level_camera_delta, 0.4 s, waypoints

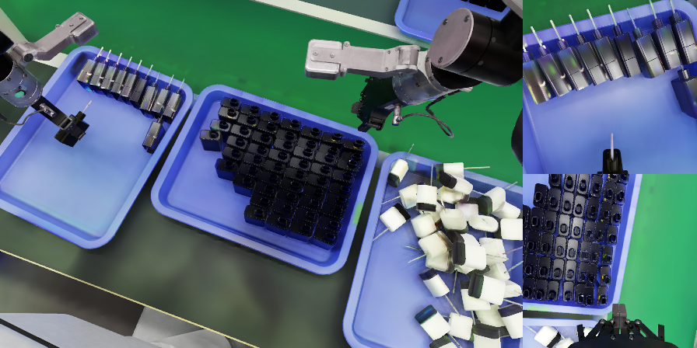R 163 556 322, -25 93 27, 17 -24 96, 0. L -375 683 353, 5 100 6, 80 -1 -60, 23. Camera 763, 0 94 35, 100 0 0

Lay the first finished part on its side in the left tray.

L471510476493488506477
